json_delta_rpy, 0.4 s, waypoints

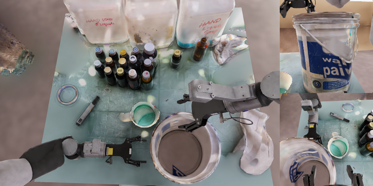R 304 -71 253, -4 71 -70, 100 0 -5, 69. L 211 58 58, 0 -99 -14, -100 0 0, 68. Camera 149 7 853, 35 8 -94, 2 -100 -8

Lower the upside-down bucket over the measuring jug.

{"right": {"position": {"x": -2.4, "y": -9.0, "z": 20.4}, "rotation": {"roll": 2.0, "pitch": -0.8, "yaw": -0.2}, "grip": 0.99}, "left": {"position": {"x": -0.1, "y": 0.0, "z": 0.0}, "rotation": {"roll": 0.1, "pitch": 0.0, "yaw": -0.1}, "grip": 0.98}}
